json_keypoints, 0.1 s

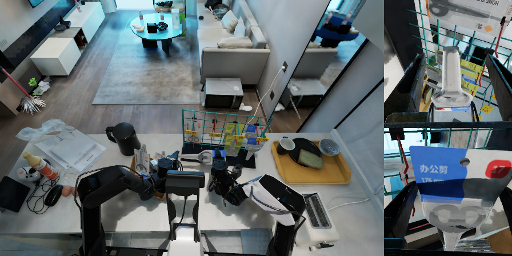R 397 -115 268, 91 7 -42, -42 -5 -91, 83. L 392 60 264, 88 -24 -41, 43 2 90, 60. Camera -43 -19 1051, 62 2 -79, 6 -100 1
{"right": {"points": [288.3, -123.2, 318.1, 418.5, -112.7, 314.7, 375.4, -118.0, 220.8]}, "left": {"points": [286.4, 89.2, 313.3, 409.2, 61.2, 300.4, 374.9, 59.7, 227.7]}}

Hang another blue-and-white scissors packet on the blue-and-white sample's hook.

{"right": {"points": [288.2, -134.1, 318.8, 410.0, -123.7, 297.6, 384.9, -134.1, 241.1]}, "left": {"points": [271.9, 107.6, 318.0, 402.2, 75.4, 325.1, 353.7, 82.0, 214.5]}}
